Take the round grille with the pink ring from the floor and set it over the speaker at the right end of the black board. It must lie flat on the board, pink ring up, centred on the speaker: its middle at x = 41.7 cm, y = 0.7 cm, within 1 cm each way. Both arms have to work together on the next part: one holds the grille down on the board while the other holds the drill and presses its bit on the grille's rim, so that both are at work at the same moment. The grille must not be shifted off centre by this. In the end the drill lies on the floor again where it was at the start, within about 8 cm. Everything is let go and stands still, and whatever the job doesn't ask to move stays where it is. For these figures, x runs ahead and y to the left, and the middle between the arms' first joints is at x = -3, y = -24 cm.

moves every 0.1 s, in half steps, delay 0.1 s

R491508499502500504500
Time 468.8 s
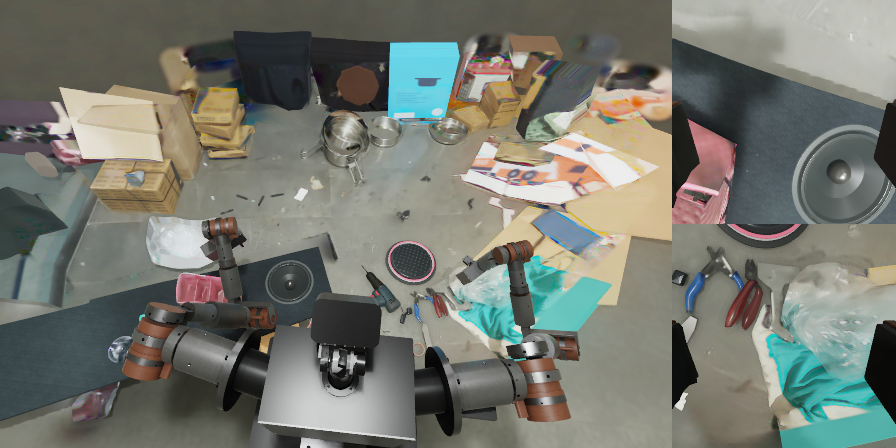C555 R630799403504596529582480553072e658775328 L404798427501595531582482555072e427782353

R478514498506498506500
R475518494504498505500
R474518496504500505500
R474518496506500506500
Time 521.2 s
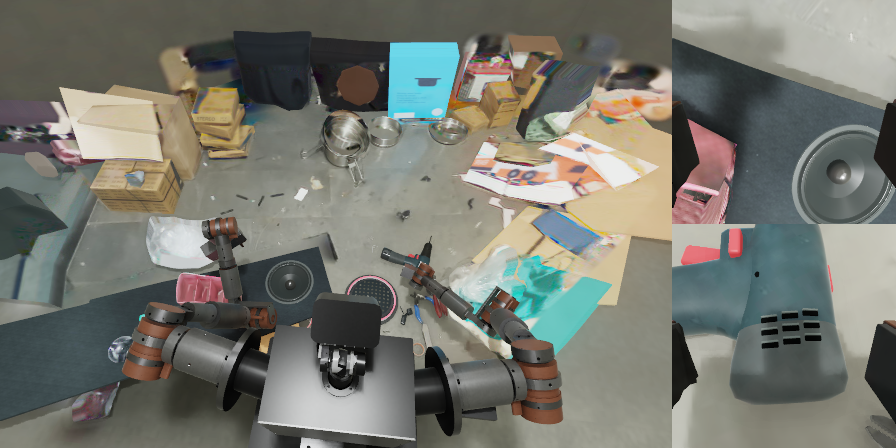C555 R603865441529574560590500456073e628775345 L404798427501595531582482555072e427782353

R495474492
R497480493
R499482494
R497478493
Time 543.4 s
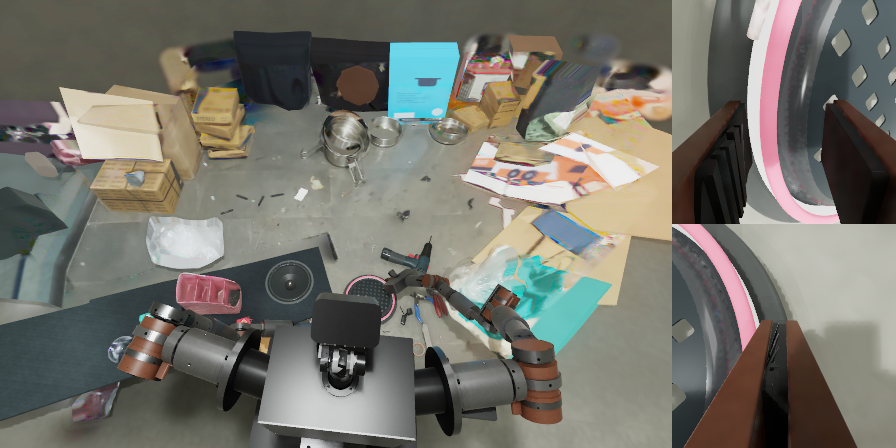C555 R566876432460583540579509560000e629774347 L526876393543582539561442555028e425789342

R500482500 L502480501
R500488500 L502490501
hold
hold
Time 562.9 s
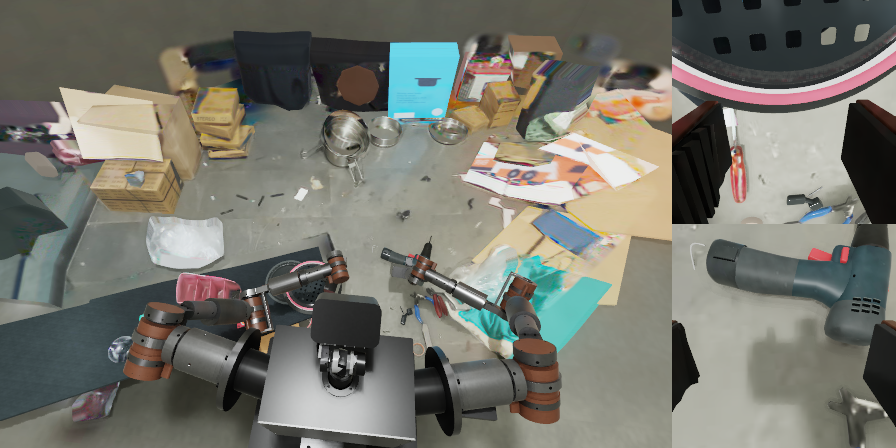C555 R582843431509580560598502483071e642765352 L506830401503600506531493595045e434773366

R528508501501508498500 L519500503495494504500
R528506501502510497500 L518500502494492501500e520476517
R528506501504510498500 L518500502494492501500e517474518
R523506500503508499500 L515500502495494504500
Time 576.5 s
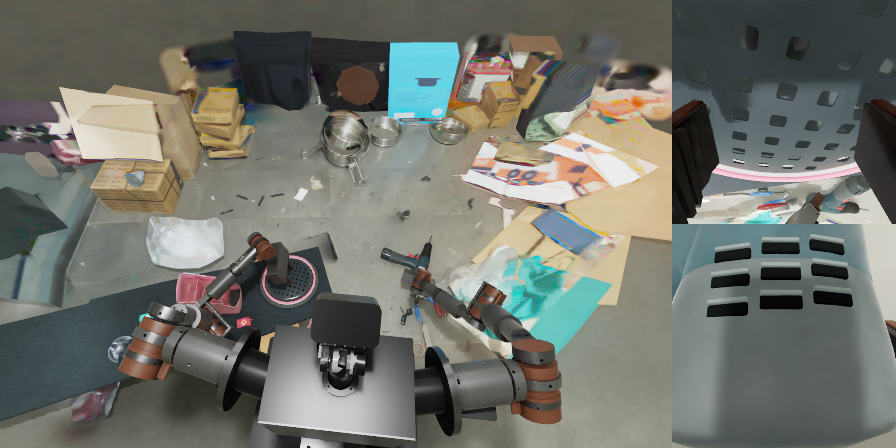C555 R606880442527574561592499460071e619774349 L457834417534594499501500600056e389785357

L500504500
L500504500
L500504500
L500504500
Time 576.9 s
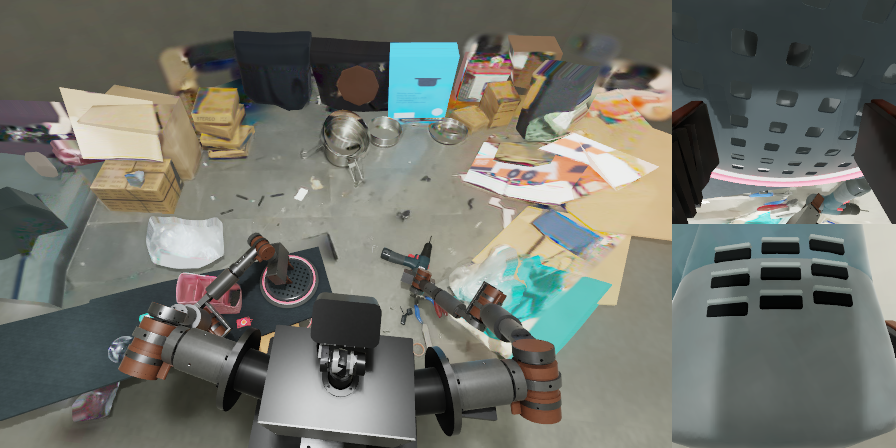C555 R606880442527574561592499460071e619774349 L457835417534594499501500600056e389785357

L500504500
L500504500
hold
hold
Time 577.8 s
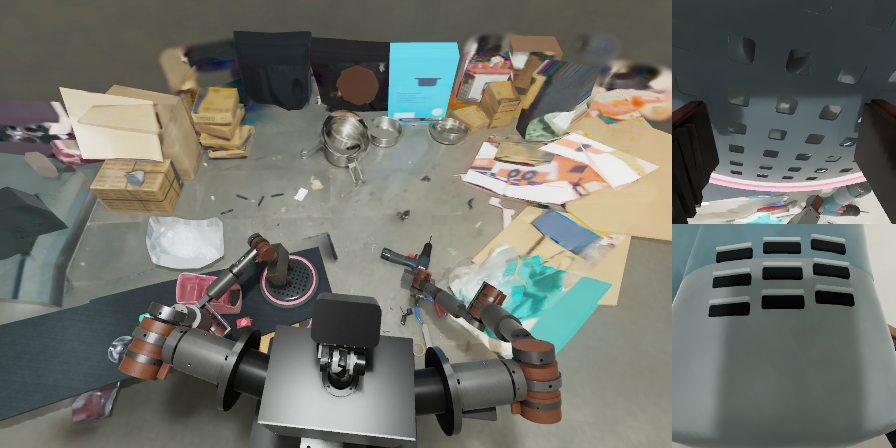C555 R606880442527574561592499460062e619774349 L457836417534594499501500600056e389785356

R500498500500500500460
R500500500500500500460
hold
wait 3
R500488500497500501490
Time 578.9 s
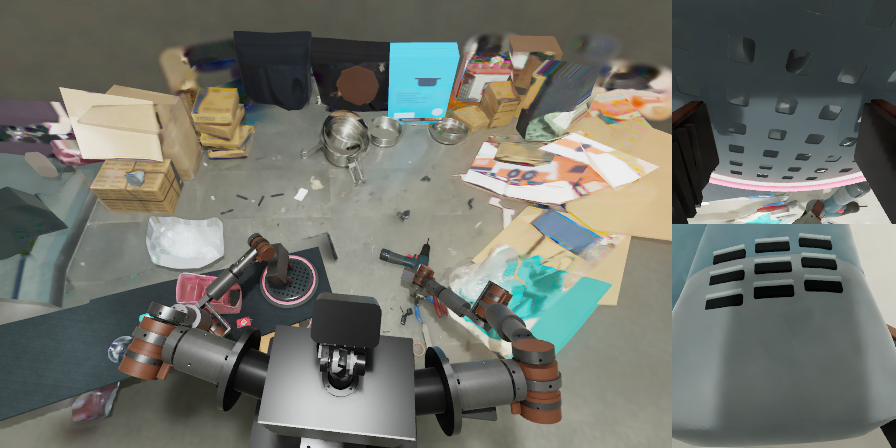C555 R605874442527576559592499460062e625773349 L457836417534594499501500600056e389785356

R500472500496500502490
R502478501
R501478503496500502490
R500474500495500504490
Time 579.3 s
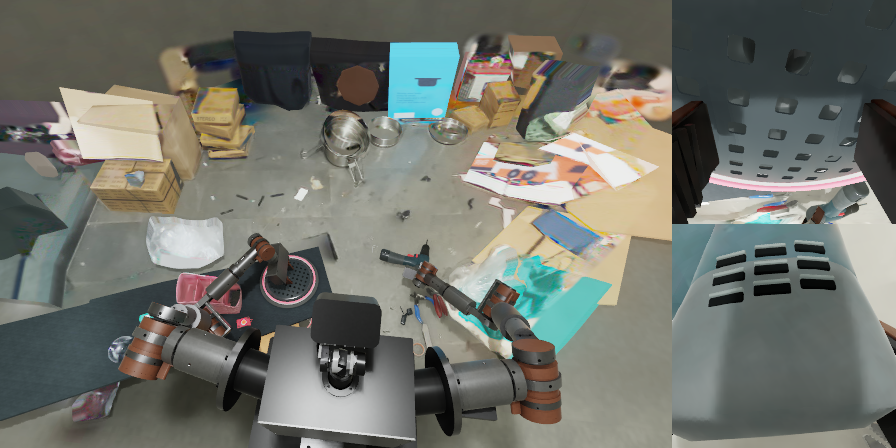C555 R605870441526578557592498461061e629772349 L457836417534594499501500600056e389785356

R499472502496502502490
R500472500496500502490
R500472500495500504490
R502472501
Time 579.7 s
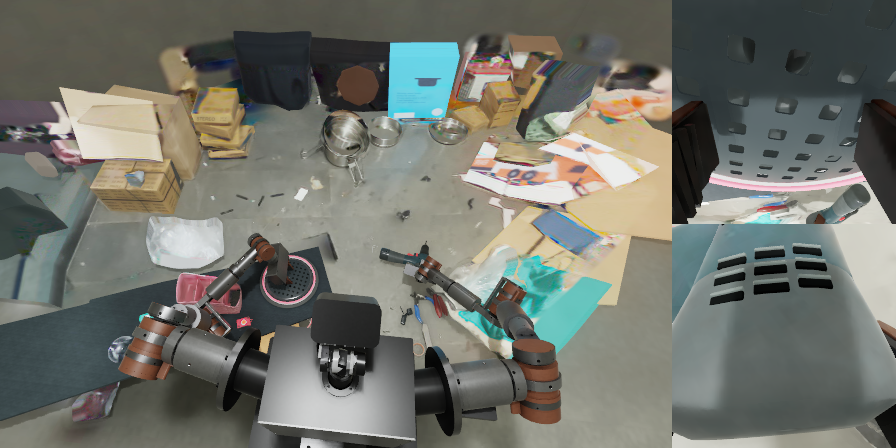C555 R605864440524582552592498461061e634769351 L457836417534594499501500600056e389785356

R499470502496500502490
R499480502
R501480503499502502490
R500476500496502502490
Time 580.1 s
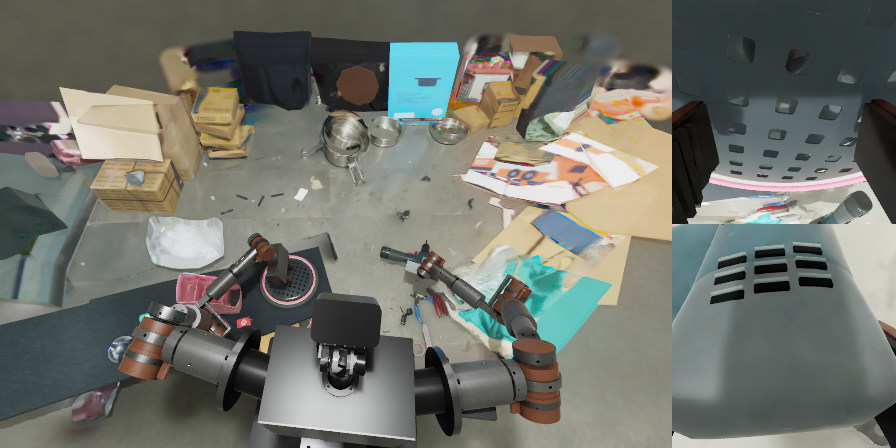C555 R605860440523583550592498461061e637767352 L457836417534594499501500600056e389785356

R497472501495500504490
R500470500495500504490
R502470501496500502490
R499470502496500502490
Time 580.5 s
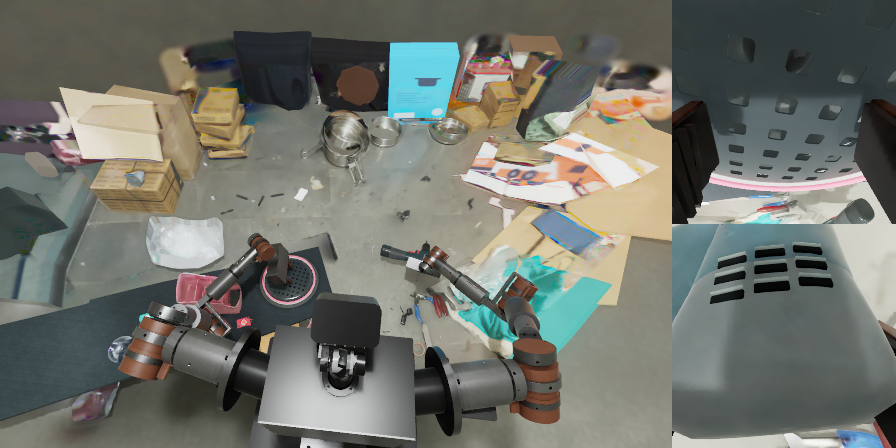C555 R604854440522586547592498461061e640765353 L457836417534594499501500600056e389785356

R497472501493500503490
R499478502
R499478502498502503490
R500474500495502504490
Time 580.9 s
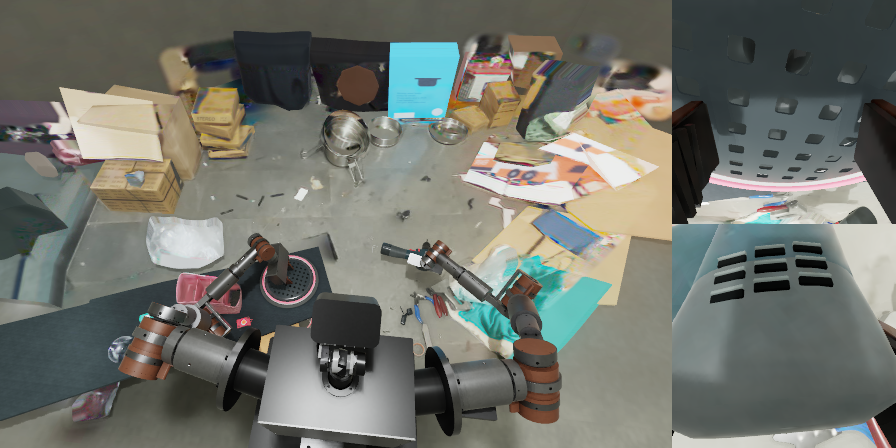C555 R604849439520588543592498461061e642762354 L457836417534594499501500600056e389785356

R500470500494500501490
R499470502496500502490
R499470502495500504490
R500470500
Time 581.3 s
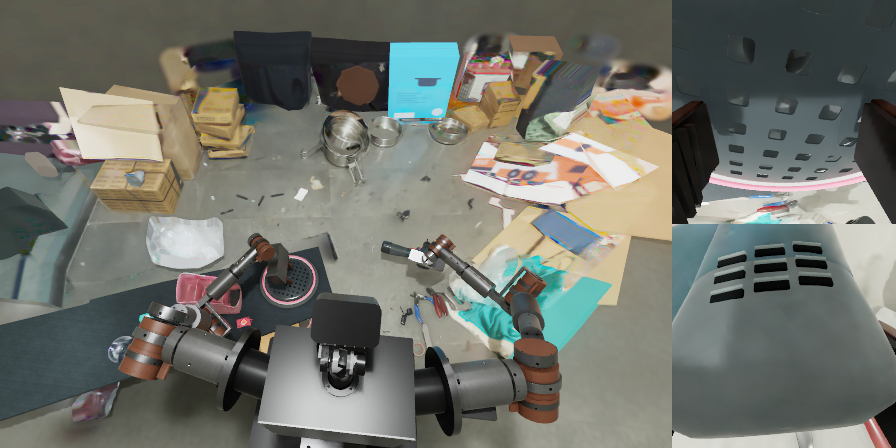C555 R604843439518590539592498461061e644760356 L457836417534594499501500600056e389785356

R498470499496500502490
R498476499495500504490
R499476502496500502490
R500472500494500501490
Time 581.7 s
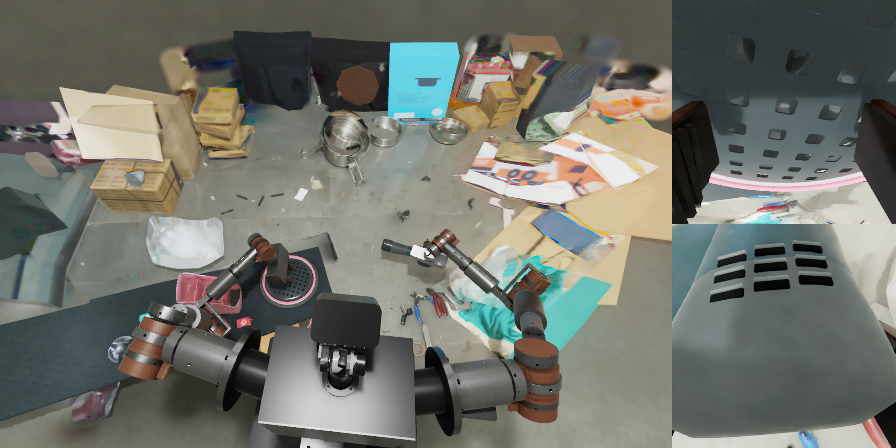C555 R604838438517592536592499461061e645757357 L457836417534594499501500600056e389785356

R499470502495500504490
R499470502496502502490
R498470499496502502490
R497470501495500504490
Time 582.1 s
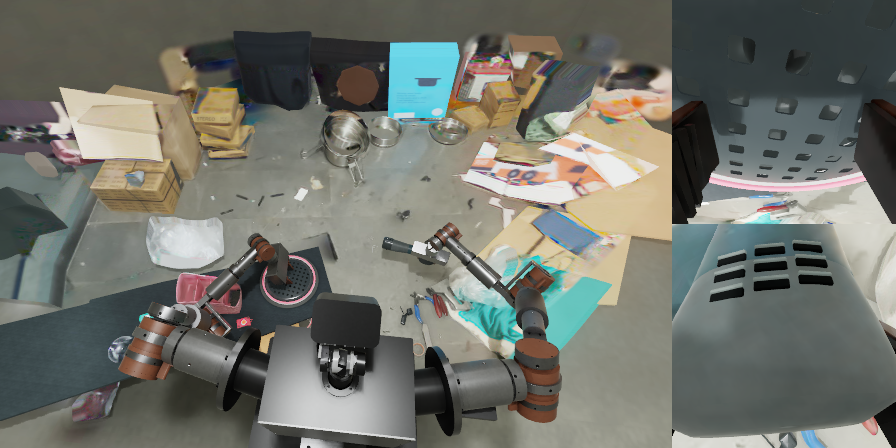C555 R604832438515594532592498460061e646754359 L457836417534594499501500600056e389785356

R500472500494500501490
R499476502496500502490
R496474500496498502490
R497472498496498502490
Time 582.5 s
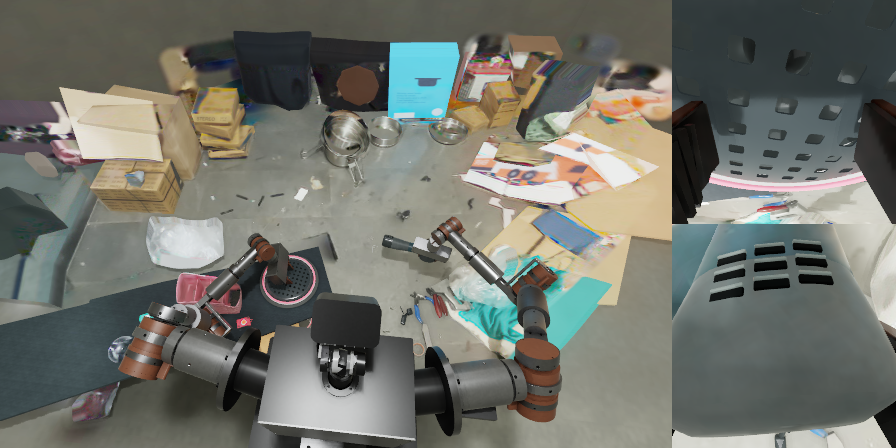C555 R603826437514595528592498461061e647751361 L457836417534594499501500600056e389785356

R496472500496498502490
R496472500496498502490
R496470500496498502490
R497470498496498502490
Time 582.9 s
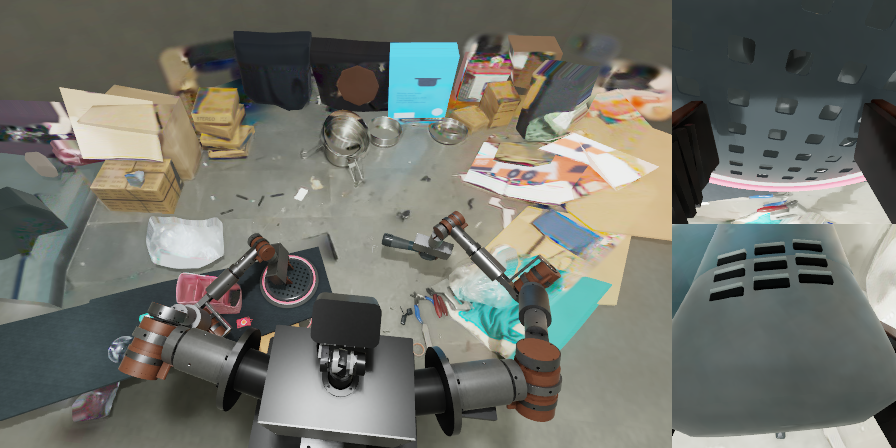C555 R602821436512596524593498462061e647749362 L457836417534594499501500600056e389785356

R497474501
R496476500499496502490
R490474496496494502490
R490472496496494502490
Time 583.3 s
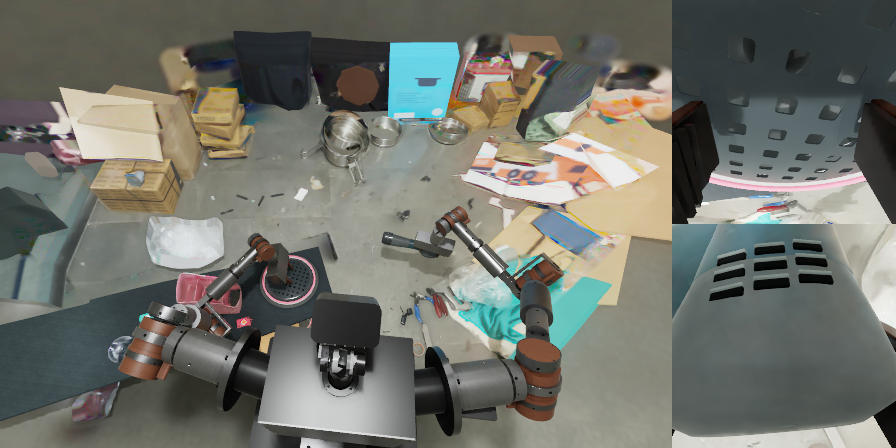C555 R602815436510597522594498465061e648746363 L457836417534594499501500600056e389785356

R492472497497494501490
R492474497497494501490
R492480497499494502490
R490480496499492502490
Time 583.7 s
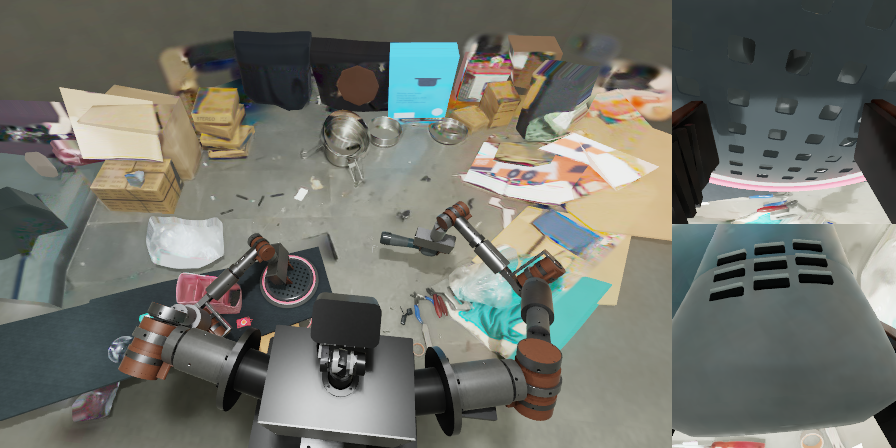C555 R600810435508598520595498469061e648744365 L457836417534594499501500600056e389785356

R487478494499488502490
R484476495499488502490
R485478493500488500490
R489484495500490500490
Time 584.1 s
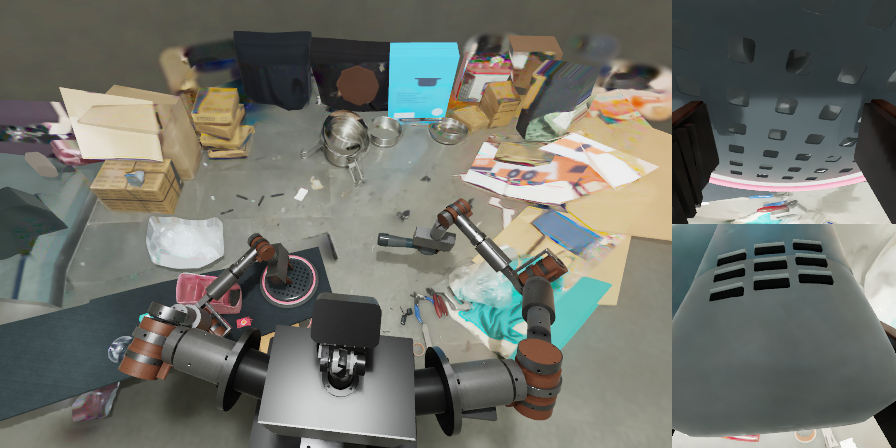C555 R597805433506598520597499477061e649742366 L457836417534594499501500600056e389785356

R487484494500488500490
R483482494500484500490
R481482493500484500490
R479482492502484501490
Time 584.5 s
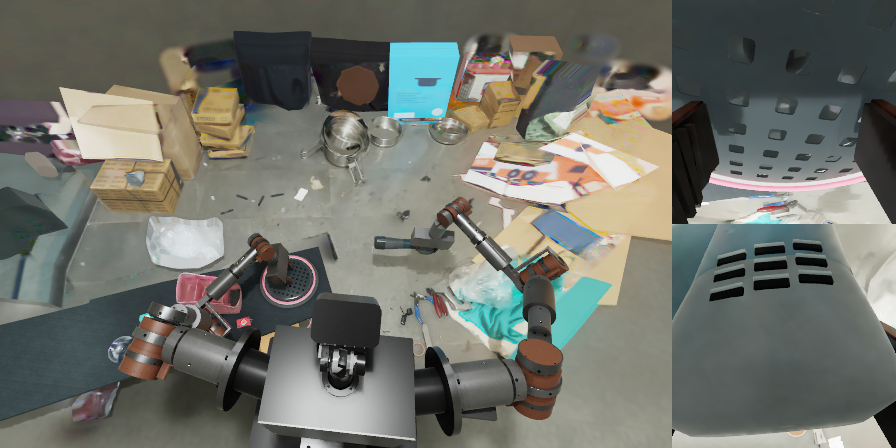C555 R594802432504598520599499487061e649741366 L457836417534594499501500600056e389785356

R479482492502482501490
R480482490500482500490
R481482493500484500490
R481482493502484501490
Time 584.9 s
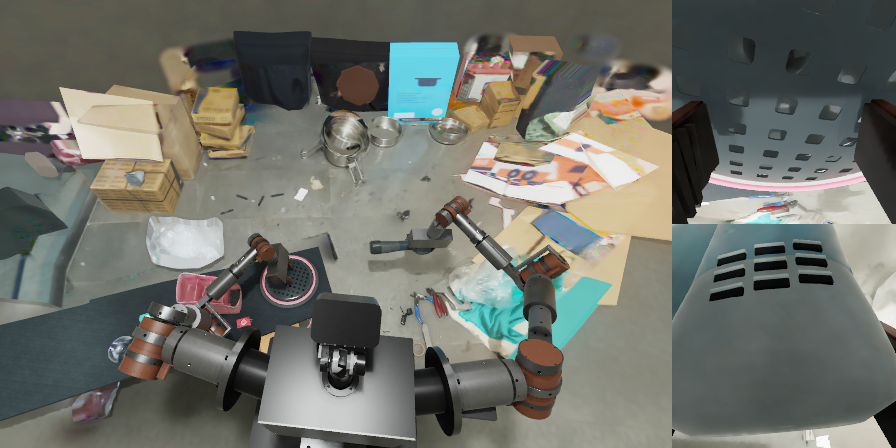C555 R590798430501598520600499501061e649739367 L457836417534594499501500600056e389785356

R479482492502482501490
R480482490500482500490
R482482491500484500490
R481480493502484501490
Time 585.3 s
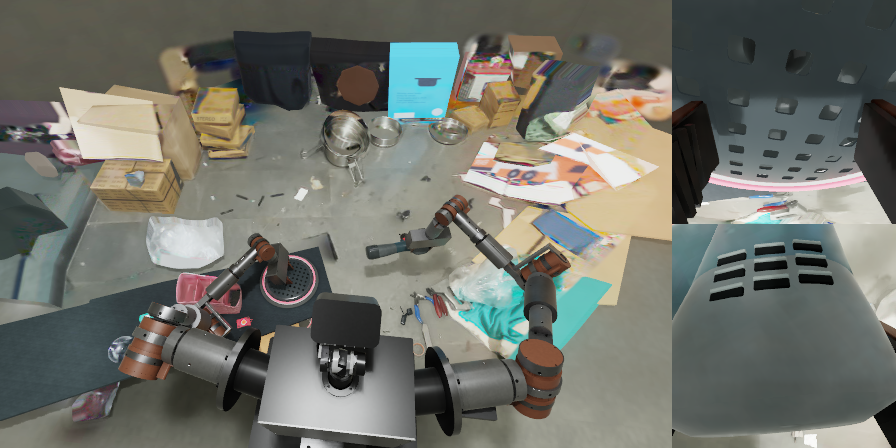C555 R586794427497598520599499515061e649738368 L457836417534594499501500600056e389785356

R488488497502490501490
R489490495500490500490
R482484491500484500490
R479480492502482501490
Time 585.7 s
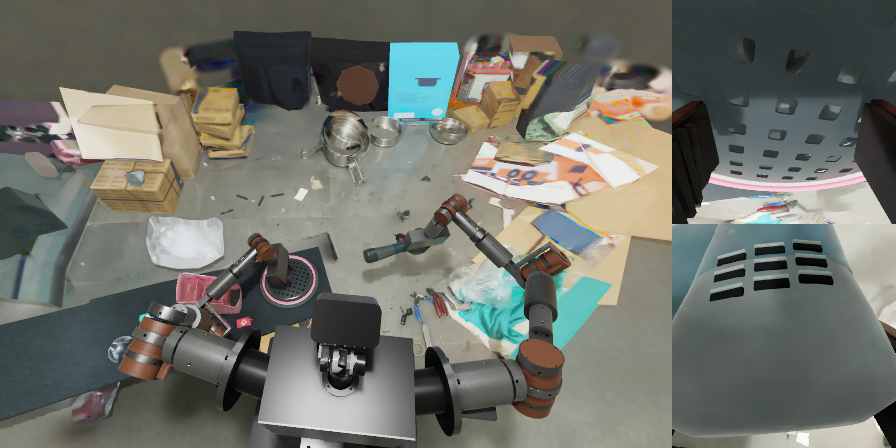C555 R582791426495598520597500526061e648736368 L457836417534594499501500600056e389785356

R479482492502484501490
R479482492501484498490
R479482492501482498490
R479482492502482501490
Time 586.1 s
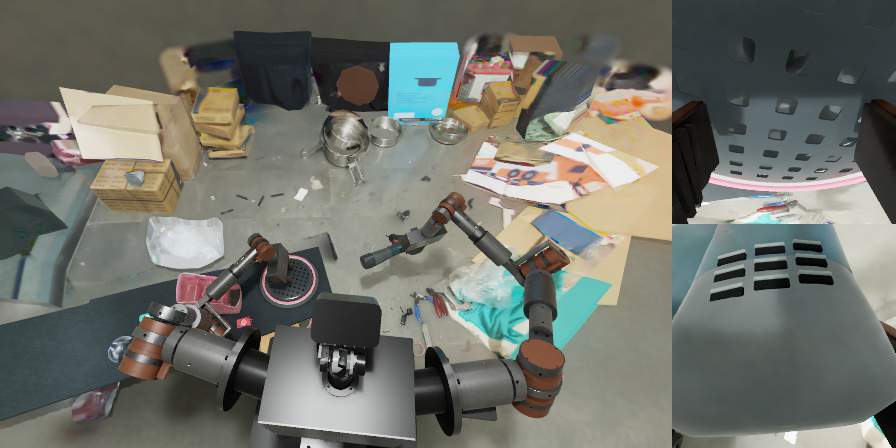C555 R578788424493598520592499538061e647735370 L457836417534594499501500600056e389785356

R480482490502484501490
R480482490500484500490
R479482492500482500490
R479482492502482501490
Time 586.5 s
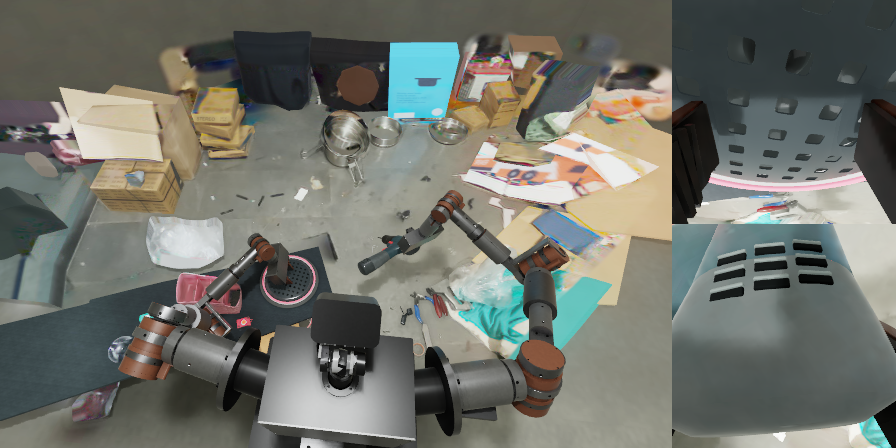C555 R574784422490598519587499549061e646733371 L457836417534594499501500600056e389785356

R479482492502484501490
R489490495500492500490
R486492496500492500490
R476490492500486500490
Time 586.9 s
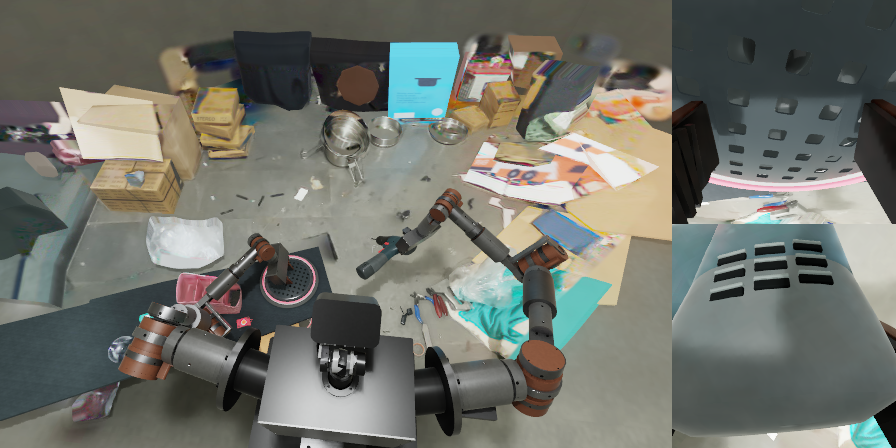C555 R571782421488598518582500557061e645732372 L457836417534594499501500600056e389785356

R475488491502484501490
R476488492502486501490
R480490494500488500490
R477492495500490500490
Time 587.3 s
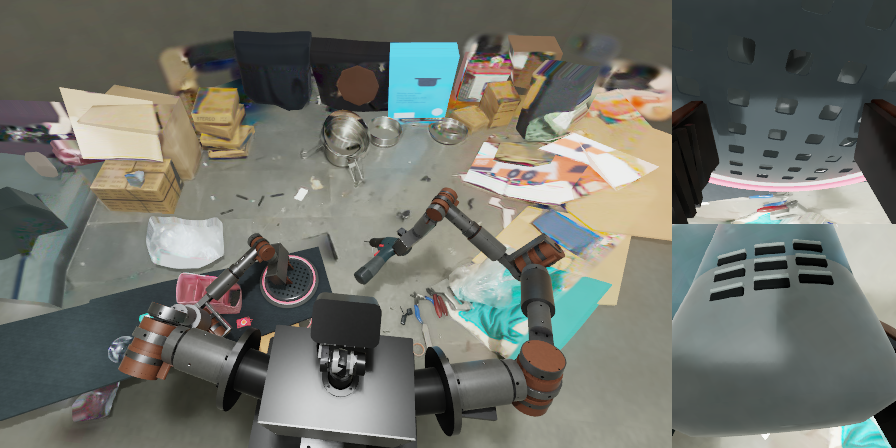C555 R566780419486597517575499566061e642731373 L457836417534594499501500600056e389785356

R474494493500490500490
R472496492500488500490
R474494493500488500490
R472494492501488503490
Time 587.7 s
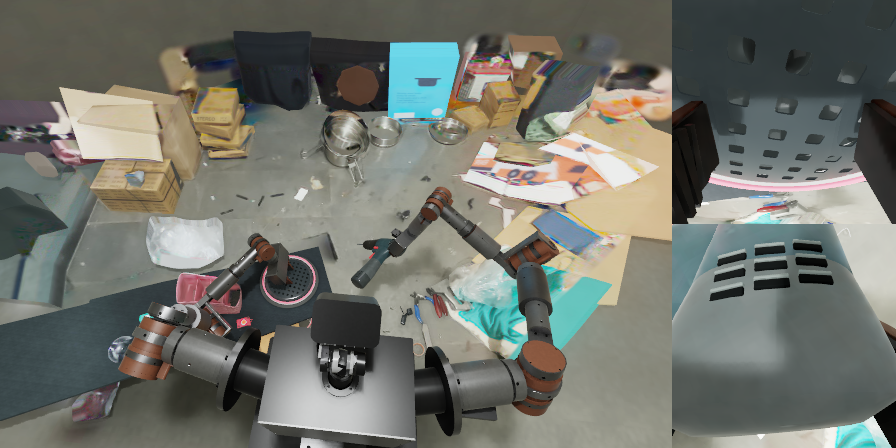C555 R560779417485598516570499572061e638730374 L457836417534594499501500600056e389785356

R479496496501490503490
R480498494500492500490
R474498493500492500490
R471498494500490500490
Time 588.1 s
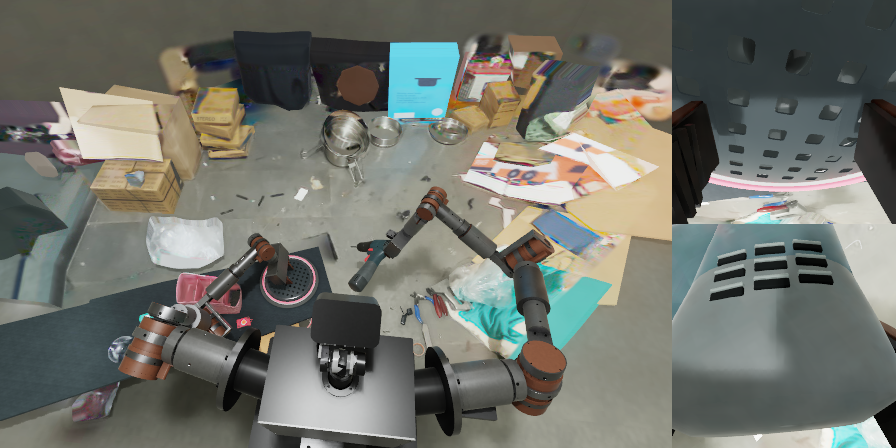C555 R556778416483597515564500577061e635730375 L457836417534594499501500600056e389785356

R473498495500490500490
R473498495500490500490
R471500494500490500490
R475500494500492500490
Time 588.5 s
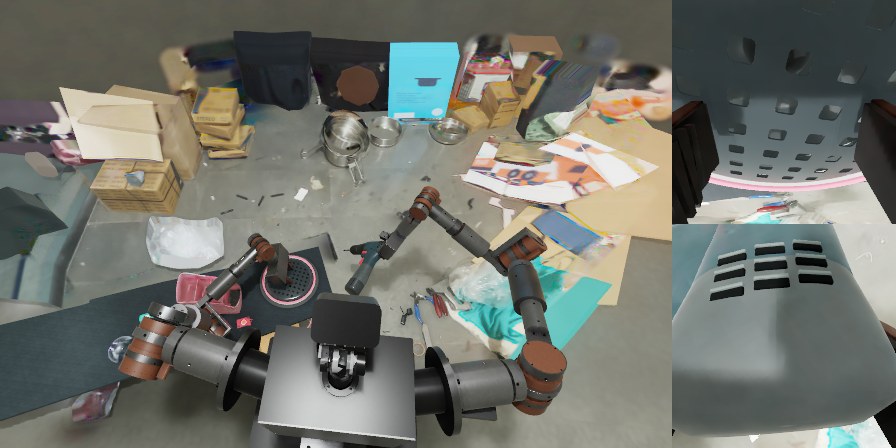C555 R550778415482597513558500581061e631730377 L457836417534594499501500600056e389785356

R477500495500494500490
R474500496500492500490
R471500494500490500490
R471500494502492501490
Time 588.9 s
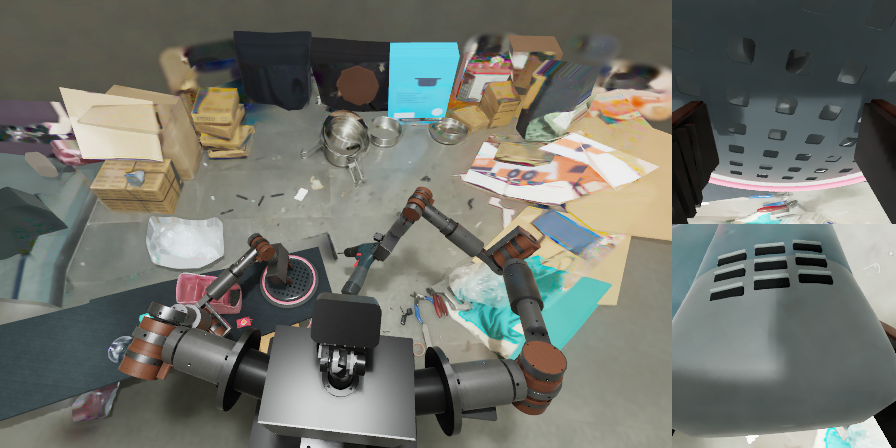C555 R544778414481598512553500585061e626730377 L457836417534594499501500600056e389785356

R473500495502492501490
R474500496500492500490
R473500495499492502490
R480500494499494502490
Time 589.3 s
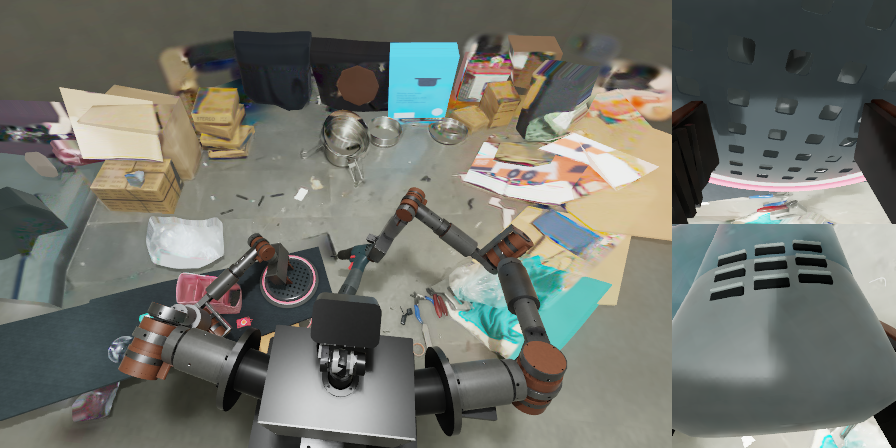C555 R539779413480597511548500588061e622730378 L457836417534594499501500600056e389785356

R483500497500494500490
R482500495
R482500495500496500490
R483500497500494500490
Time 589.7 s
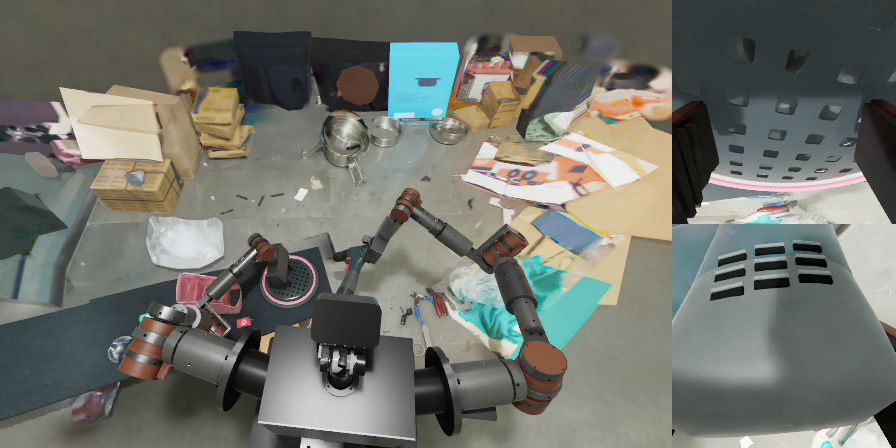C555 R535779412480597510544500590061e619730378 L457836417534594499501500600056e389785356

R485500498
R488500497500496500490
R488500497
R489500498500496500490
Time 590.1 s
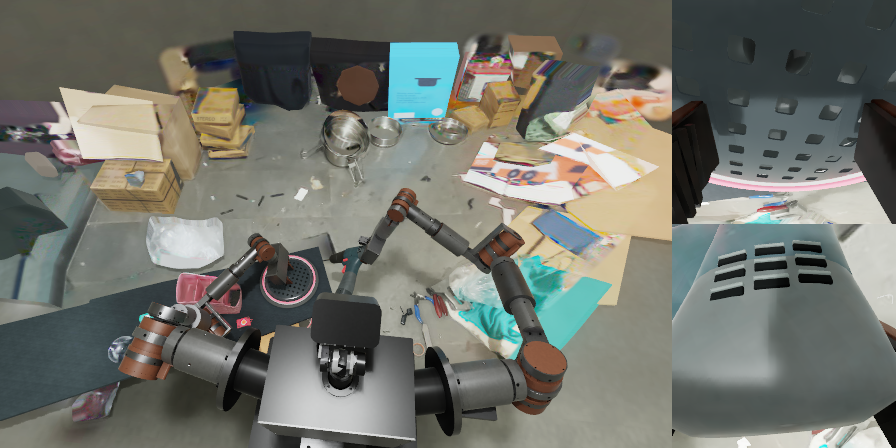C555 R532779411480597509541500591061e616730379 L457836417534594499501500600056e389785356

R489498498
R491498499
R492500497500498500490
R492500497
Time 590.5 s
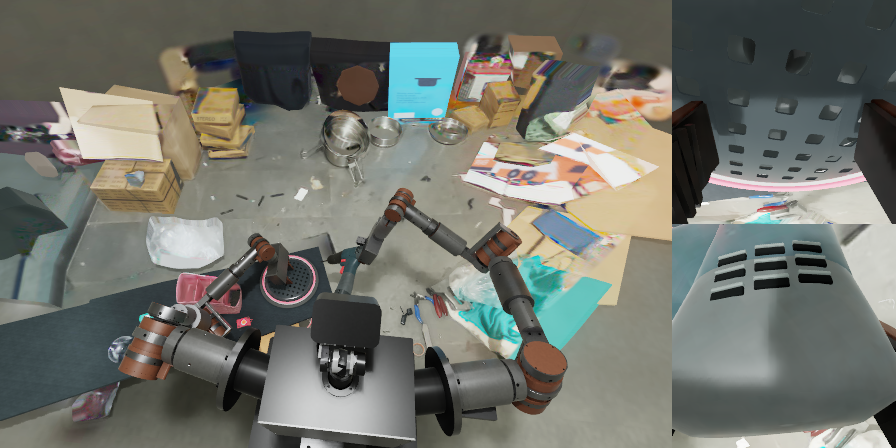C555 R530779411480597509540500592061e615729379 L457836417534594499501500600056e389785356

R492500497499496502490
R494500498
R496500500
R496498500
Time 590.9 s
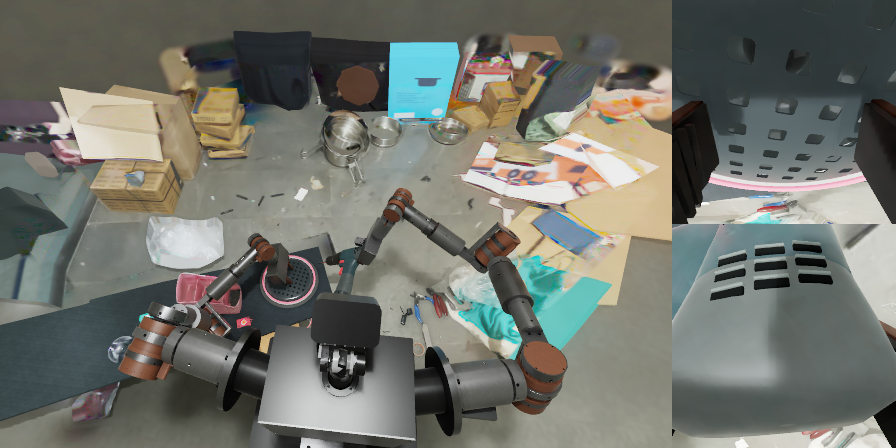C555 R529779411479597508538500593061e614730379 L457836417534594499501500600056e389785356

R494498498
R494500498502498501490
R496500500
R496500500
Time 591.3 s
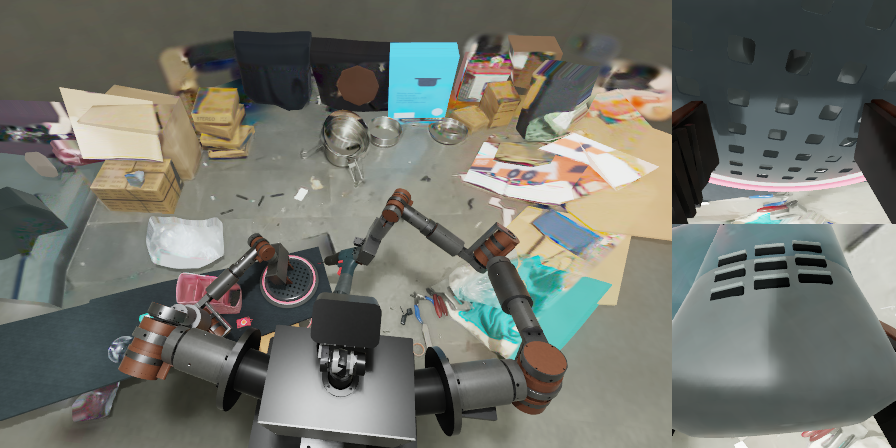C555 R528779410479597509537500593061e613730379 L457836417534594499501500600056e389785356

R494498498500498500490
R494498498
R496500500
R496500500500498500490
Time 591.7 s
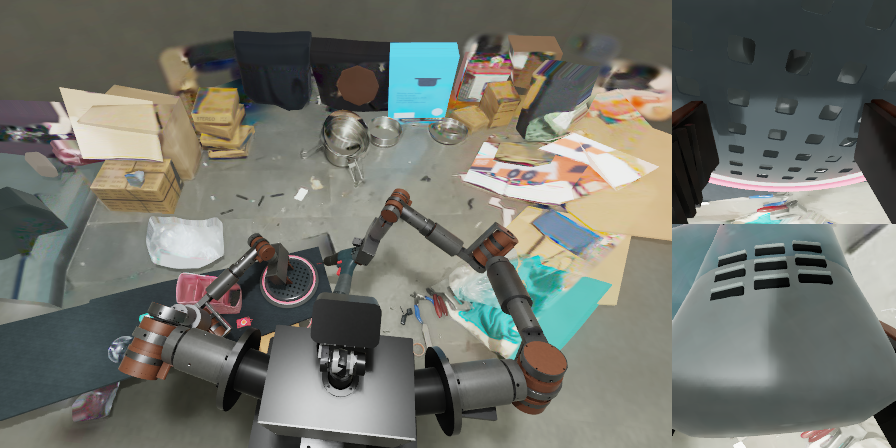C555 R527779410479597508536500593061e612729379 L457836417534594499501500600056e389785356

hold
hold
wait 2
R489500503496500491490
R479500508493500484490 L500502500
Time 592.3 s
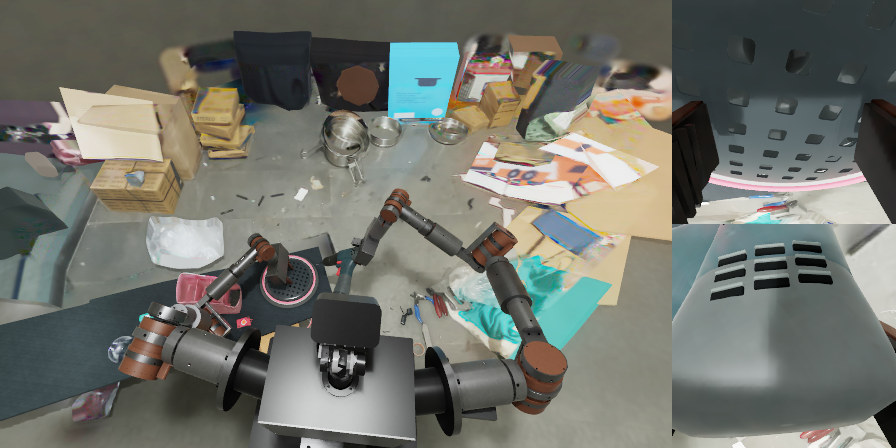C555 R526780410480598508536500593061e610729379 L457836417534594499501500600056e389785356

R471498508493500484490
R478500505496500488490 L501502498
R479500503497498489490
R481502504496498488490 L500502500
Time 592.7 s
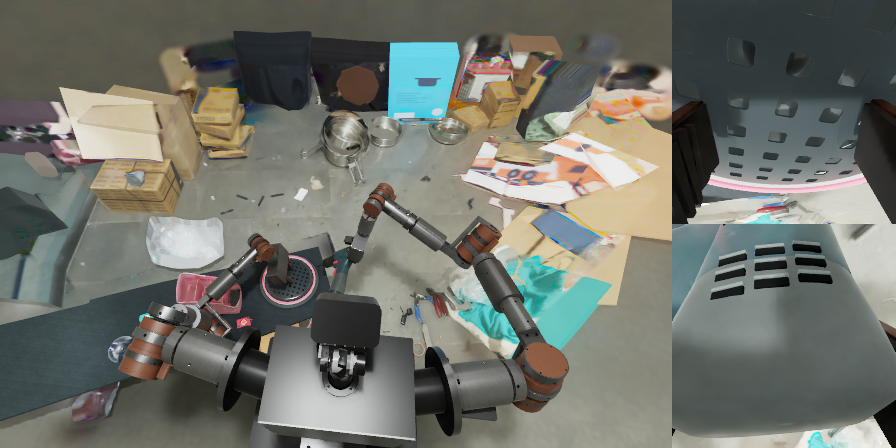C555 R522780412491600503536500593061e597723379 L457836417534594499501500600056e388785356

R481502504496500488490
R482504505496500488490 L500502500
R487500501497500493490
R490500501498500496490
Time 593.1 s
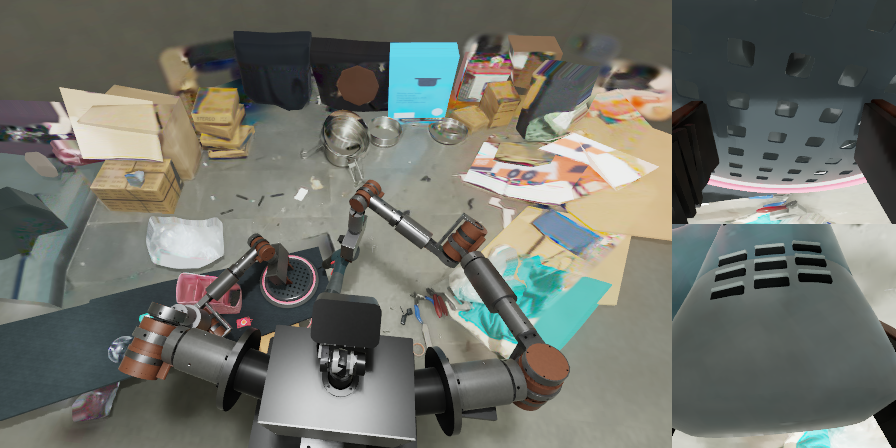C555 R518780413499600500536500593061e586719377 L457836417534594499501500600056e388785356

R489504503497498493490
R487504501497498493490 L500502500
R487502501497500493490 L500504500
R491502504499500494490
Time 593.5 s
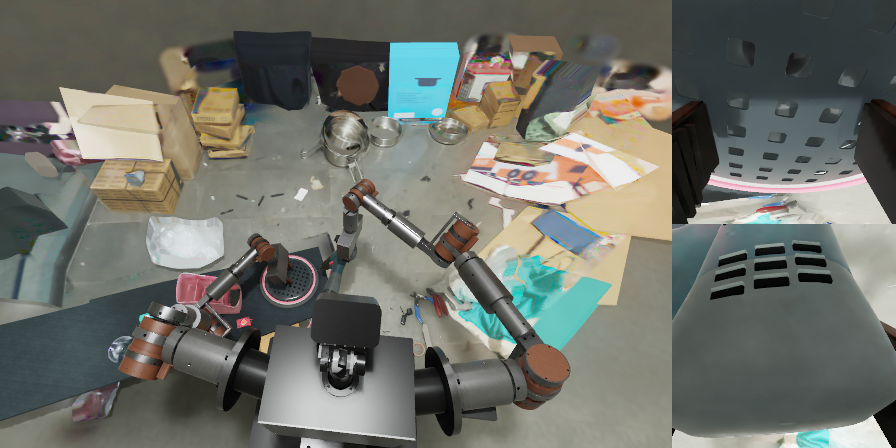C555 R516781414504600498536500593061e579716376 L457836417534594499501500600056e388785356

R489502503499498494490
R493502500
R496502500
R497506501
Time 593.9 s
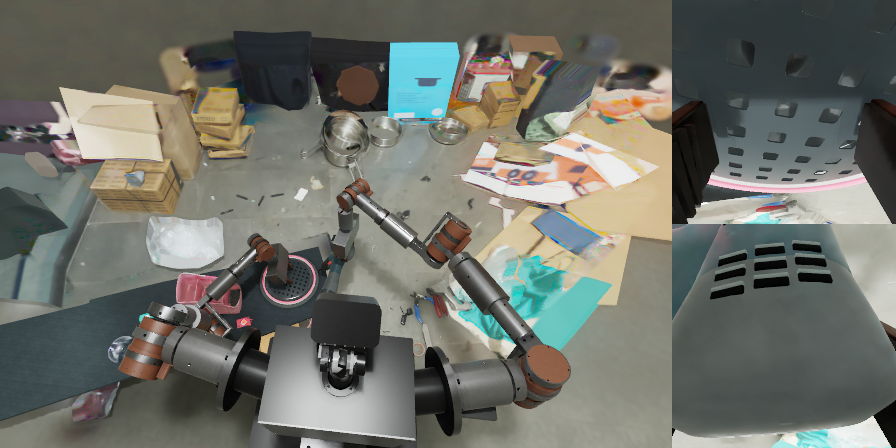C555 R515782414507600497536500593061e573713373 L457836417534594499501500600056e388785356

R497506501499500497490
R497506501
R497504501
R497504501
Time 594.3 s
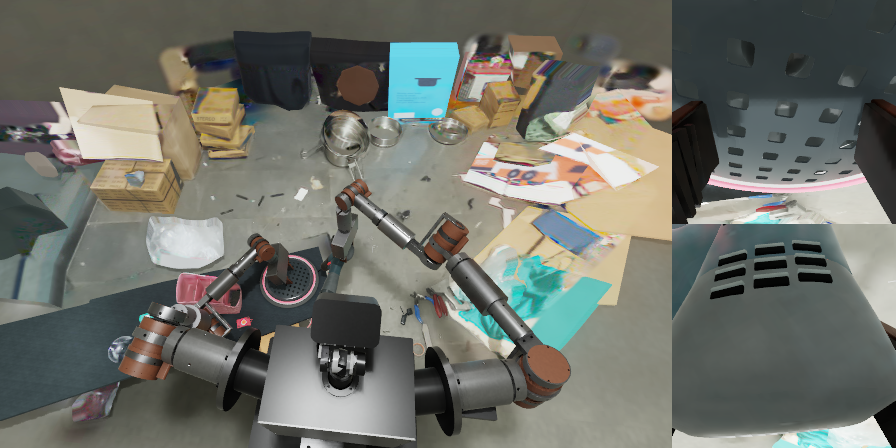C555 R514783415508600497537500593061e571713372 L457836417534594499501500600056e388785356

R498504499
R498504499
R497504501
R499504502
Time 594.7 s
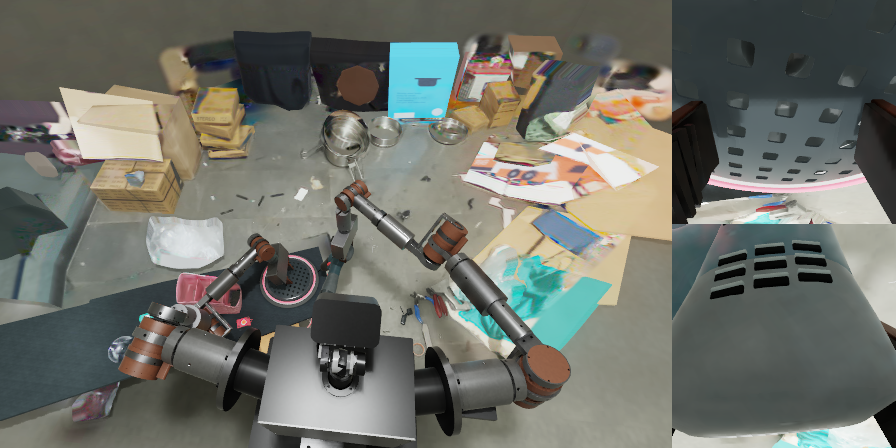C555 R514784415508600497537500593061e570713372 L457836417534594499501500600056e388785356

R500504500
R498504499
R497504501498500499490
R500506500
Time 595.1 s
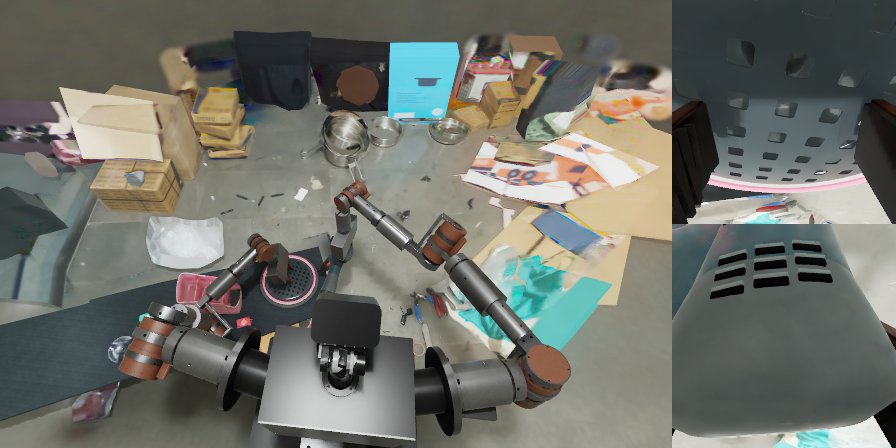C555 R513785415508600497537500593061e570713372 L457836417534594499501500600056e388785356

R500502500
hold
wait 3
R497506501
R496512500
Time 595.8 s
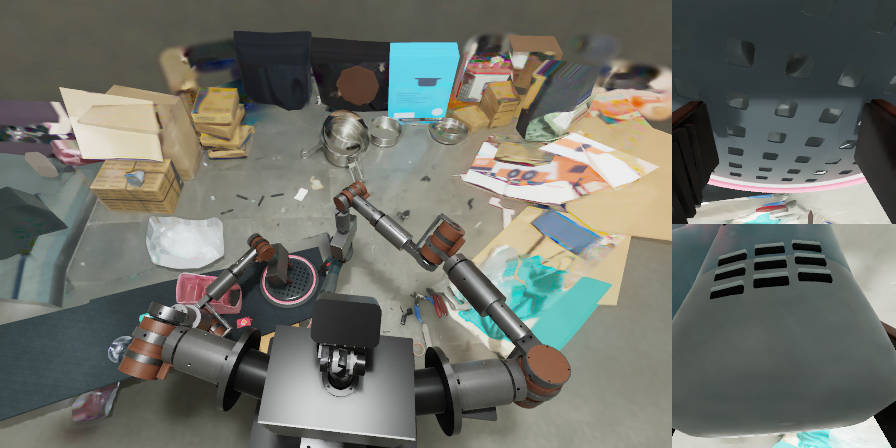C555 R513785415509600496537500593061e568712371 L457836417534594499501500600056e388785356

R497510498
R498506499
R498508499
R498508499
